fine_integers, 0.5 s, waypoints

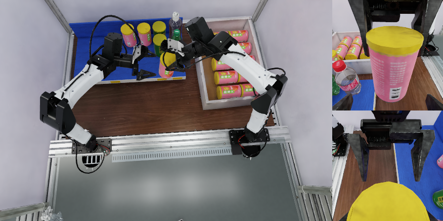R 280 -6 307, 5 79 -61, 100 -5 2, 69. L 289 56 274, -5 -95 -30, -100 5 -1, 92. Camera -181 21 1031, 32 -1 -95, -6 -100 -1
27976,-616,30720,-17149,-16535,-8670,6913,28881,5631,27364,13826,-14677,10195,9194

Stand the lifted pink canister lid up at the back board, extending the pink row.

27976,-616,30720,-17149,-16535,-8670,5814,27849,296,26017,13583,-14781,10546,9299
